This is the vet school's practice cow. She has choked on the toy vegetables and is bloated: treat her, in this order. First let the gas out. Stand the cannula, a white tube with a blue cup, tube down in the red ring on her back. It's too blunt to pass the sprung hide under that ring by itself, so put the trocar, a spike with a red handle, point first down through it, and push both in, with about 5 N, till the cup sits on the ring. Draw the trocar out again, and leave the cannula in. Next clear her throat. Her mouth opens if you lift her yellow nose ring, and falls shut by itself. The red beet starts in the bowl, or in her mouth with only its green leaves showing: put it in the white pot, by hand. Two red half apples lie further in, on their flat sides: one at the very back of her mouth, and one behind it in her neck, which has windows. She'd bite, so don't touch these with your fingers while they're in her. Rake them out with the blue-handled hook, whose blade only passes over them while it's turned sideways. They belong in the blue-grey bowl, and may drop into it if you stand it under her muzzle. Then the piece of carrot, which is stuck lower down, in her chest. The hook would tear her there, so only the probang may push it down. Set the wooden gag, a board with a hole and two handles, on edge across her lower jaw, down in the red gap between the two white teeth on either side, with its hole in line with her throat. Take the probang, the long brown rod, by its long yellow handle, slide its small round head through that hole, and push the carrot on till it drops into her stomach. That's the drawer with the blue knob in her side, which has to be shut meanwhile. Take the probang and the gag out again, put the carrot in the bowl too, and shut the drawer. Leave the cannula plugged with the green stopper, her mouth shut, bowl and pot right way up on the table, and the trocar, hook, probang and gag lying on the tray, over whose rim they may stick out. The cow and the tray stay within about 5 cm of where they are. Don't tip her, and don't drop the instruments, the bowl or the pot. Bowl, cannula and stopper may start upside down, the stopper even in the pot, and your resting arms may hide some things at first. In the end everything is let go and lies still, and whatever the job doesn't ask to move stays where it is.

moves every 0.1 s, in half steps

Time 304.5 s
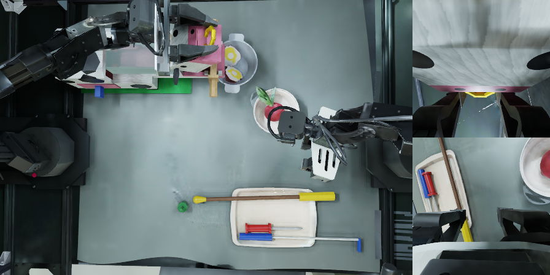C587 R543683242471590467475460412042 L496646300600509498502502600040

R463486550482522514500
R462486554480524516500
R456484559476522521500
R465486551482520516500
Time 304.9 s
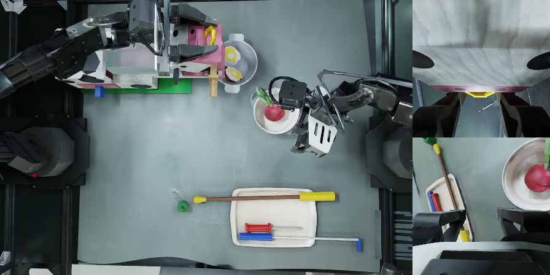C587 R538682252459583462469448421042 L496646300600509498502502600040

R465486557482522516500
R462486561479522519500
R459486581473528524500
R460484587473530526500
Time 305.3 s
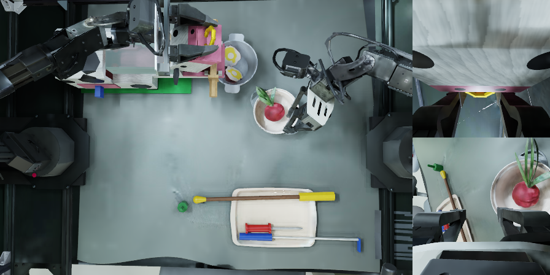C587 R533681262446573458465435432042 L496646300600509498502502600040

R460484585472530528500
R461486583472530528500
R463486583472528528500
R464486586472528528500
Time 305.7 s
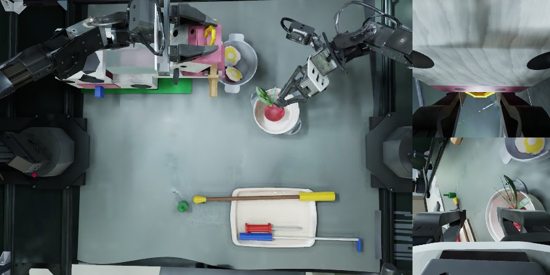C587 R528681275429557457466420450042 L496646300600509498502502600040

R466486586474528529500
R466486586476528529500
R467486584476528529500
R469486585476528531500
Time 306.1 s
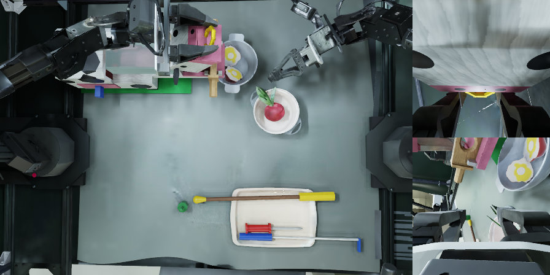C587 R524680289416539463472409468042 L496646300600509498502502600040

R469488585476526531500
R468488587478526532500
R467486584478526532500
R465484584480528532500
